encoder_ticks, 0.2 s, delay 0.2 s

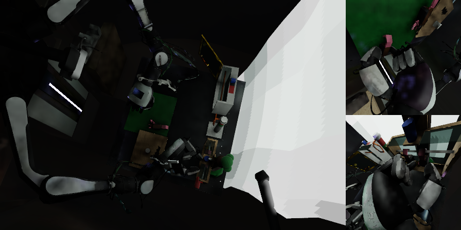R joints -35 -70 91 -54 45 -96, 596 -156 113, 86 -9 -51, -9 -100 2, 25, tips 19 98 73, 20 47 77, 16 74 8, 35 72 0, 52 73 -14. L joints 32 -66 66 101 -53 6, 299 58 21, -41 6 -91, -14 -99 -1, 26, tips 33 -94 68, 30 -41 69, 21 -72 11, 36 -69 -3, 50 -67 -14. Camera 531 -268 1162, -7 25 -97, 97 26 0
1655,1246,3081,1430,2557,961,25,19,98,73,20,47,77,16,74,8,35,72,0,52,73,-14,2409,1293,2799,3199,1450,2115,26,33,-94,68,30,-41,69,21,-72,11,36,-69,-3,50,-67,-14

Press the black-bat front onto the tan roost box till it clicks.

1640,1338,2924,1488,2514,890,32,19,97,73,20,48,77,16,74,8,35,72,0,52,73,-14,2413,1293,2796,3195,1453,2119,0,33,-93,68,30,-43,69,21,-72,12,36,-69,-3,50,-67,-14
